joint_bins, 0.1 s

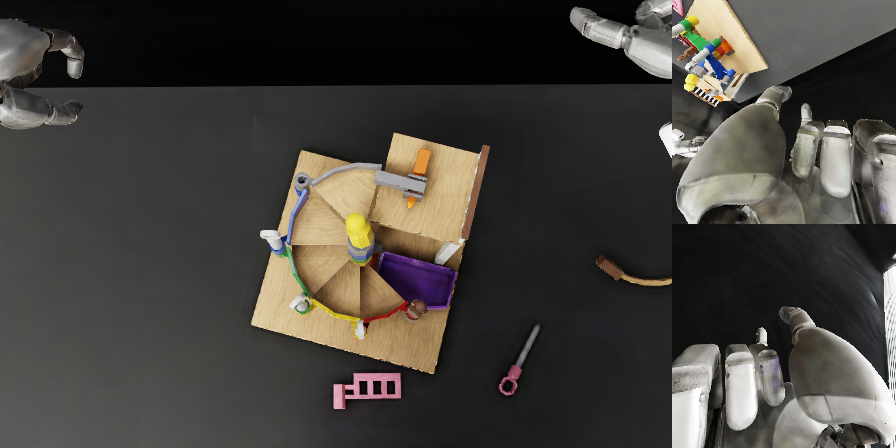R joints 97 -59 -2 88 -38 -12 -11, 610 -199 389, 35 80 -49, -85 49 19, 36, tips -51 -72 197, -47 -116 197, -26 -77 96, -8 -80 90, 10 -86 79. L joints 122 -56 -44 73 -71 8 9, 566 331 251, 3 -26 -97, 99 12 0, 28, tips -47 77 194, -46 113 194, -25 79 99, -6 81 93, 14 87 84. Camera 260 33 1030, 20 0 -98, 2 -100 0

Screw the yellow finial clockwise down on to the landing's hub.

130 131 122 120 108 138 137 102 128 128 128 128 128 128 128 128 128 128 128 128 128 128 128 128 128 128 128 128 128 128 80 128 128 128 128 128 128 128 128 128 128 128 128 128 128 128
